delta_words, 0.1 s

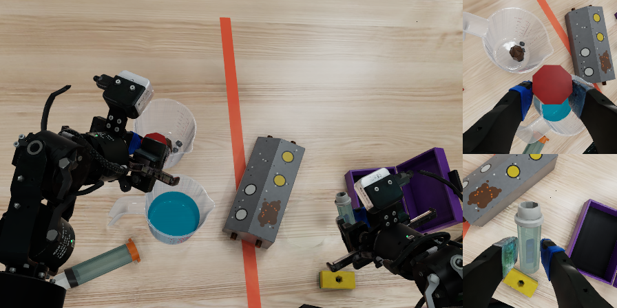R 306 747 235, -24 79 56, 88 -6 47, 19. L 26 707 302, 53 73 43, 82 -32 -47, 32. Camera 865, 17 91 39, 98 -18 0

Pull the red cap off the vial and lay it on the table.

R tipaway 0 close 19 L left 23 down 6 near 9 tipaway 2 tipleft 2 close 32
